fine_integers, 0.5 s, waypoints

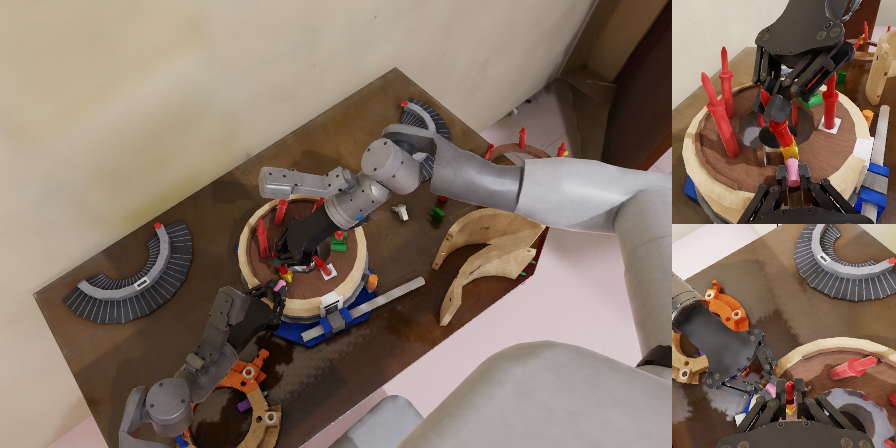R 452 -94 171, 27 71 -65, 86 -48 -17, 8. L 429 -73 112, 28 -92 -26, -96 -29 1, 11. Camera 130 48 901, 37 -31 -88, -65 -76 0
45208,-9435,17103,-21519,-11544,-8460,766,42941,-7277,11203,16442,-12122,12533,1133

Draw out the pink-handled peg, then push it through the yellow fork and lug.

45273,-9461,17100,-21529,-11545,-8488,0,43172,-7777,11198,16424,-12153,12523,2562
